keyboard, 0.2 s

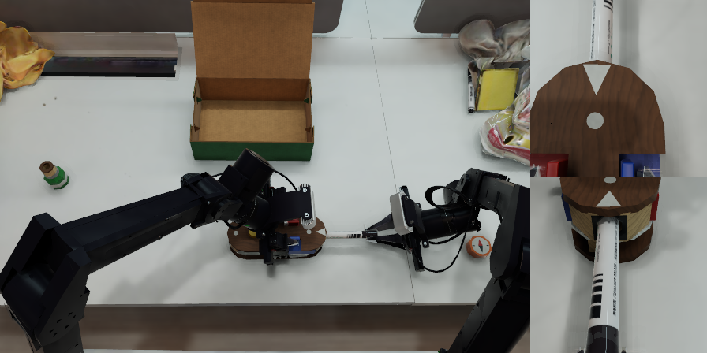R 221 806 291, -89 45 -3, -3 1 100, 15. L 62 776 288, 65 76 1, 2 0 -100, 40. Camera 848, 1 89 46, 100 -1 0

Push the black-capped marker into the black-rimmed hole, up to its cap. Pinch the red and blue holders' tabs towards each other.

R> a6 x15 L> x14
